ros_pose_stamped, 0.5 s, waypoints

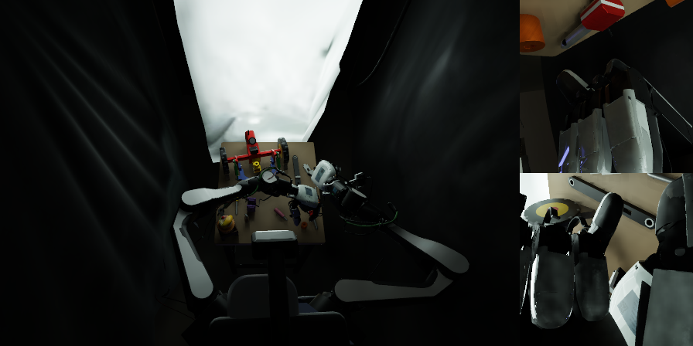R 428 -243 145, -1 -1 -100, -84 -55 1, 32, tips 49 99 62, 51 42 67, 27 74 -2, 39 71 -18, 48 69 -36. L 313 -148 46, -77 -19 -61, 25 -97 -1, 32, tips 32 -108 65, 36 -41 72, 25 -74 9, 40 -72 -4, 57 -69 -15. Camera -100 38 1163, 49 -1 -87, 1 -100 1
right_pose: {position: {x: 0.4284, y: -0.2427, z: 0.1447}, orientation: {x: 0.879, y: -0.477, z: 0.000, w: 0.006}}
right_gripper: {position: 0.0316}
right_thumb: {thumb_x: 0.0486, thumb_y: 0.0988, thumb_z: 0.0618}
right_index: {index_x: 0.0505, index_y: 0.0421, index_z: 0.0671}
right_middle: {middle_x: 0.0272, middle_y: 0.0737, middle_z: -0.0024}
right_ring: {ring_x: 0.0391, ring_y: 0.0712, ring_z: -0.0180}
right_little: {little_x: 0.0479, little_y: 0.0688, little_z: -0.0362}
left_pose: {position: {x: 0.3127, y: -0.1481, z: 0.0458}, orientation: {x: 0.891, y: 0.114, z: -0.437, w: 0.053}}
left_gripper: {position: 0.0318}
left_thumb: {thumb_x: 0.0323, thumb_y: -0.1078, thumb_z: 0.0649}
left_index: {index_x: 0.0360, index_y: -0.0413, index_z: 0.0722}
left_middle: {middle_x: 0.0252, middle_y: -0.0740, middle_z: 0.0087}
left_ring: {ring_x: 0.0404, ring_y: -0.0723, ring_z: -0.0044}
left_little: {little_x: 0.0570, little_y: -0.0692, little_z: -0.0154}

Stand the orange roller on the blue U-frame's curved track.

right_gripper: {position: 0.0366}
right_thumb: {thumb_x: 0.0486, thumb_y: 0.0987, thumb_z: 0.0618}
right_index: {index_x: 0.0506, index_y: 0.0425, index_z: 0.0669}
right_ring: {ring_x: 0.0391, ring_y: 0.0712, ring_z: -0.0179}
right_little: {little_x: 0.0478, little_y: 0.0687, little_z: -0.0362}
left_pose: {position: {x: 0.3096, y: -0.1487, z: 0.0033}, orientation: {x: 0.890, y: 0.115, z: -0.437, w: 0.058}}
left_gripper: {position: 0.0365}
left_thumb: {thumb_x: 0.0324, thumb_y: -0.1070, thumb_z: 0.0648}
left_index: {index_x: 0.0360, index_y: -0.0418, index_z: 0.0721}
